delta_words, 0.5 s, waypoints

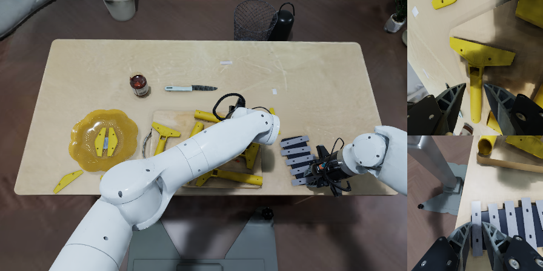R 340 830 195, -33 94 -6, -19 0 98, 17. L 93 814 384, -14 88 46, -22 43 -88, 33. Camera 851, 2 93 38, 100 -2 0

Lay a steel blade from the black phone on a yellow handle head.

R up 21 near 1 tipaway 0 close 4 L right 3 up 25 near 11 tipaway 0 open 1
